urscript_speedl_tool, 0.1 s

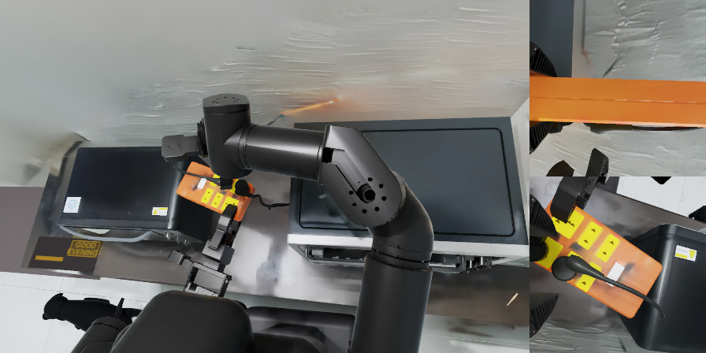R -288 804 300, -31 95 -4, -14 0 99, 58. L -286 895 227, 35 0 94, 0 -100 0, 40. Camera 1215, -21 92 33, 97 22 0

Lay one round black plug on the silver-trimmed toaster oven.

speedl(in_tool([0.014, 0.017, 0.057, 0.00, 0.00, 0.00]), a=5) # right
rq_move(99) # right
speedl(in_tool([0.000, 0.000, 0.000, 0.00, 0.00, 0.00]), a=5) # left
rq_move(255) # left
